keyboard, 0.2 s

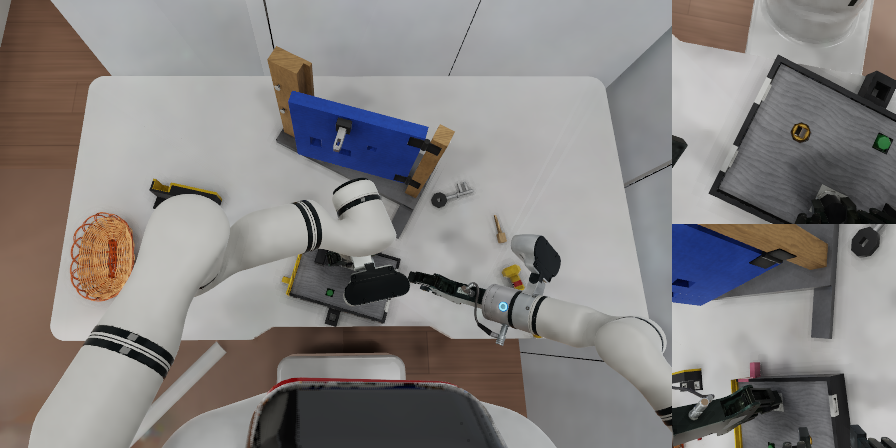R 164 766 92, -63 71 30, 67 70 -25, 37. L 34 822 144, -1 100 0, -97 -1 -23, 18. Camera 872, 1 97 25, 100 -1 0

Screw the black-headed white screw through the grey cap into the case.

R> d14 r7 k1 e1 l9 L> d19 f1 s3 x18
